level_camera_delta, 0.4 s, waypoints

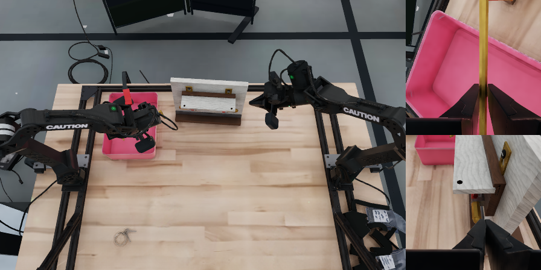R 160 864 508, -82 54 17, 15 -8 99, 0. L -219 914 464, 5 85 53, 46 45 -76, 7. Camera 1041, -1 91 41, 100 1 0

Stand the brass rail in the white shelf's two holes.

R500500500500500500500 L570464484548517515493
